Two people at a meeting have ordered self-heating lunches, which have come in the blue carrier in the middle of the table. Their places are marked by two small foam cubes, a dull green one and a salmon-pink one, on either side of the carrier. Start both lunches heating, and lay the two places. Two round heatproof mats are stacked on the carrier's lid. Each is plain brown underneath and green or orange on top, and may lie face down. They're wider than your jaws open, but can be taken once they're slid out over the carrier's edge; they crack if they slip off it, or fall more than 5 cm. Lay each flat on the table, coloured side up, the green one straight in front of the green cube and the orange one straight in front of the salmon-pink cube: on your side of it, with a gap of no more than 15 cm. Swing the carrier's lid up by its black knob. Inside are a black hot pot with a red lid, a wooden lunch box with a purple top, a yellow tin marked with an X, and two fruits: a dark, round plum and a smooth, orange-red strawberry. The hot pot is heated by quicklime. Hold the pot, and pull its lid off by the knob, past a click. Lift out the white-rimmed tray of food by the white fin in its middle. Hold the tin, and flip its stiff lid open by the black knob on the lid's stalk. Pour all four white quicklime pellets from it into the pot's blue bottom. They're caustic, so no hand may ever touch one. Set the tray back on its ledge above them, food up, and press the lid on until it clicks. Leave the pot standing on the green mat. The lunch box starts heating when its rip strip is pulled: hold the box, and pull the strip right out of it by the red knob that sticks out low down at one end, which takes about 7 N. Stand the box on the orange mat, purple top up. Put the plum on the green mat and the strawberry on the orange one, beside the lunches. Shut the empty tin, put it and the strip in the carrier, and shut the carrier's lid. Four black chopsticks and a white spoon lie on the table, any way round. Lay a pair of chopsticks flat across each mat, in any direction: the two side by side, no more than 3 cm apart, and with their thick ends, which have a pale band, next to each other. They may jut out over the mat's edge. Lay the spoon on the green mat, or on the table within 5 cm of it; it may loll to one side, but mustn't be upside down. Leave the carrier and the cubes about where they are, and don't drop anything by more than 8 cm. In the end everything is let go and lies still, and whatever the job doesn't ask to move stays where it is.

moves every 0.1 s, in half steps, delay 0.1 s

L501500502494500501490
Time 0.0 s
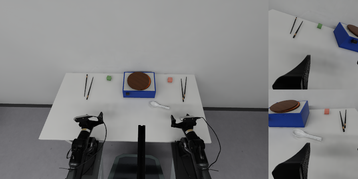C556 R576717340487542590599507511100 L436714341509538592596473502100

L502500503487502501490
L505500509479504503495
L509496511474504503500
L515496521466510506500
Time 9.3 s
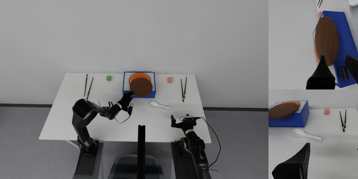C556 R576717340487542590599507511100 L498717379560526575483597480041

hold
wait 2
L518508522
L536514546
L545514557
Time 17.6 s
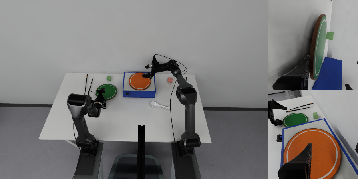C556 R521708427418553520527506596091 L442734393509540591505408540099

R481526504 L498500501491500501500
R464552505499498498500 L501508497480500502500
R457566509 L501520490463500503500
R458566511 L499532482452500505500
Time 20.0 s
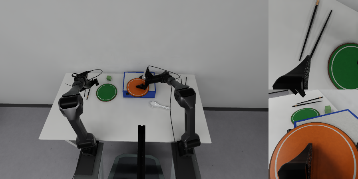C556 R509721412418553519527507596091 L412728408497592540596492525099

R509422488507504489500 L462524515470558513500
R519438473522510473500 L474522506475544508500
R531458461534518459500 L480520502479536503500
R540474449550522447500 L491518493484520500500
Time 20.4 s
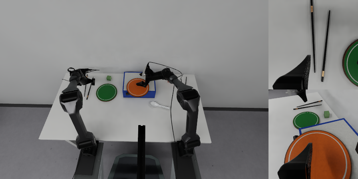C556 R511709407424559526529495596091 L406729412500595531600501497099

R545478446560520444500 L497518488487510498500
R553482448567516444500 L503516485489502497500
R560486451573512446500 L504516486491500496500
R565494460576508448500 L504516486491498496500
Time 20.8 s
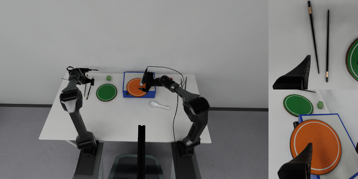C556 R517707397446566552528455585091 L406730413501595530600502492099

R564500467578504452500 L504516486491498496500
R555504468580494455500 L503512489494498497500
R543504466581486457500 L502508492
R516508456578474466500 L500504496
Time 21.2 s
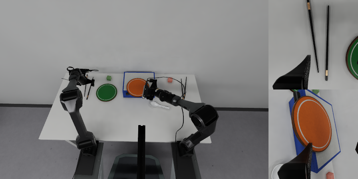C556 R527710390462553576508420560091 L406731411502596527600500492099

R498512445573466474500 L501502497
R486520444559464482500 L501502497
R478530443546462487500 L501502497
R482532457529470494500
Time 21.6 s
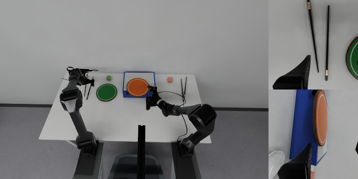C556 R527715382454533582487406531091 L406731411502596527600500492099

R487530470521476500500
R493516483513486502500
R498504489507492505500
R500496493503496505500
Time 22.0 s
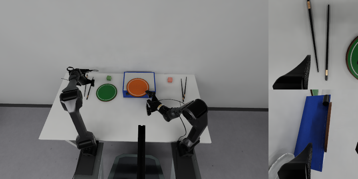C556 R525719379447528580483404522091 L406731411502596527600500493099

R501496495
R501498495
R501498495
R500498496
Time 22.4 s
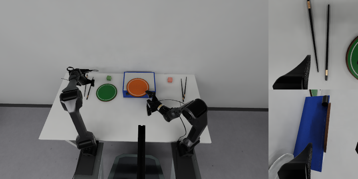C556 R525719379446527580483404521091 L406731411502596527600500493099

hold
hold
hold
hold
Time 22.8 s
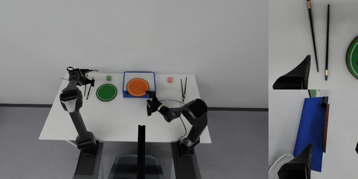C556 R525719378445526580484403521091 L406731411502596526600500493099

hold
R500502500500500500460 L500500500500500500460
R500502500500500500460 L500500500500500500460
R500500500500500500464 L500500500500500500460
